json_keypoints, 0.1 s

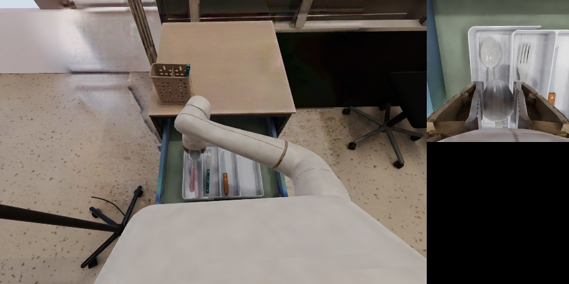R 530 85 698, 6 4 -100, -3 -100 -4, 36. Camera 171 29 1454, 46 -3 -89, -6 -100 0
{"arm": {"points": [522.1, 80.6, 817.4, 530.5, 113.5, 698.9, 528.7, 57.2, 696.6]}}

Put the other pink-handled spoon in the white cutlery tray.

{"arm": {"points": [522.6, 80.1, 814.4, 530.0, 94.8, 695.2, 529.4, 74.9, 694.3]}}
